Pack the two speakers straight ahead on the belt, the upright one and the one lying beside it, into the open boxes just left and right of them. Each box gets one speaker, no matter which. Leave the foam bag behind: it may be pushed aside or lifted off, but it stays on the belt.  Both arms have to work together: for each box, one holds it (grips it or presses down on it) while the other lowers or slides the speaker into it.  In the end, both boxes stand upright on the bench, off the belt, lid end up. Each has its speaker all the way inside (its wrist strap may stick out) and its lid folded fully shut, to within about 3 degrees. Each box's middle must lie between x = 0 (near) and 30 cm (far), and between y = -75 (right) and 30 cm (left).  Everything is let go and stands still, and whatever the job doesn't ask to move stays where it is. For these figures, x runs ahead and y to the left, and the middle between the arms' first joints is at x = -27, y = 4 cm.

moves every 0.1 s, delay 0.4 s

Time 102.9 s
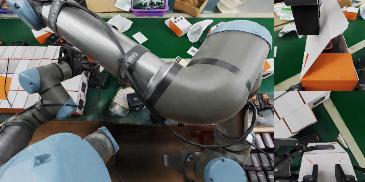C567 R448619362498600499554502584031 L448640355543556571585501448062

R507511495
R506512496
R505512497
R503507499
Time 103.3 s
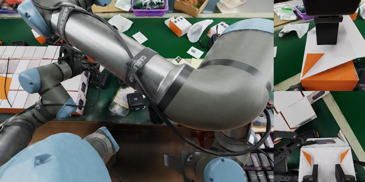C567 R451622360498600499554502584031 L448640355543556571585501448062

R502504500
R501503500
R501503500
R501502500
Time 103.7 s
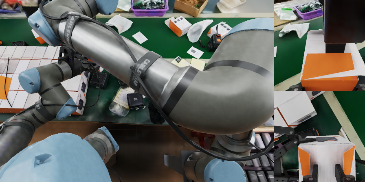C567 R453627358498600499554502584031 L448640355543556571585501448062

R501502500
R501502499
R501498499
R501495499
